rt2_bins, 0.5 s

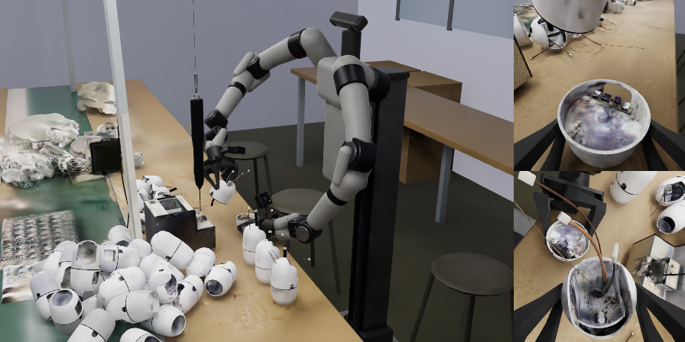R 390 -45 139, -2 68 -74, 84 41 35, 67. L 335 23 27, 40 -89 -23, -91 -41 0, 68. Camera 930 1692 857, -33 -88 -34, -94 35 0

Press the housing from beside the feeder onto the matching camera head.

0 108 134 131 159 179 92 95 128 128 128 128 128 128 86
